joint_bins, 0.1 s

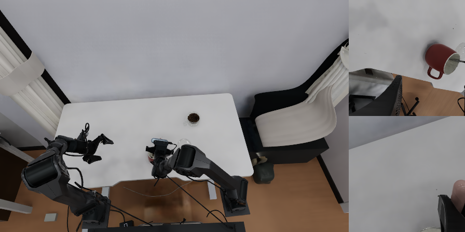R joints 68 134 -62 82 -57 -9, 316 18 140, 88 2 -48, -11 -96 -25, 10. L joints 26 89 -39 -45 53 20, 257 285 222, 22 -53 -82, 50 -66 56, 99. Camera -163 -49 1139, 54 -2 -84, -7 -100 -2

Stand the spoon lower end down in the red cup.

128 130 127 128 128 129 0 128 128 128 128 128 128 255
